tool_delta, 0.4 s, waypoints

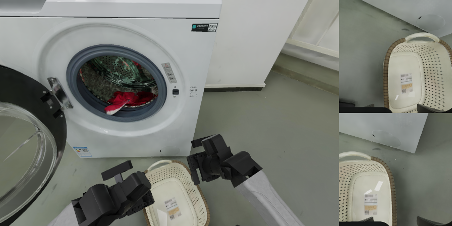R 142 636 259, -26 87 42, 93 10 36, 74. L -81 637 165, 14 86 48, 90 -32 30, 73. Camera 852, 2 73 69, 100 -2 0

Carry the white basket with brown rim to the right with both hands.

R477490509503490500500 L483490506507498496500
